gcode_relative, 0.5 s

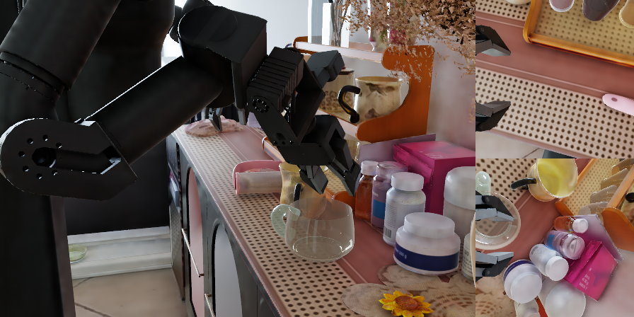R 292 -212 114, 54 26 -80, 62 -77 16, 47. L 245 409 79, 14 -4 -99, -95 -29 -12, 66. Camera 1 -900 363, 19 94 -27, 98 -20 -1

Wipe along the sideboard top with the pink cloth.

T1 G91 G1 X2.6 Y-22.3 Z-4.0 A0.1 B0.5 C-5.5 S46.5
T2 G91 G1 X0.3 Y62.1 Z-1.4 A0.6 B2.1 C5.7 S72.1
